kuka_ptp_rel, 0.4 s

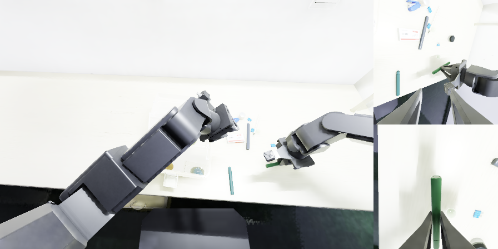R joints -50 54 93 -89 -24 47 37, 407 -301 72, -7 4 -100, 98 21 -7, 11. L joints 23 -5 -48 105 76 61 -52, 459 -99 211, 12 -72 -68, 11 -67 73, 39. Torso joints 25. Base. Camera 219 25 645, 52 1 -86, 0 -100 -1

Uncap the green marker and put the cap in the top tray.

R: PTP_REL {A1 -1.21, A2 -3.90, A3 -5.85, A4 5.67, A5 -38.11, A6 -9.93, A7 19.13}
R: GRIP(0.0)
L: GRIP(40.7)
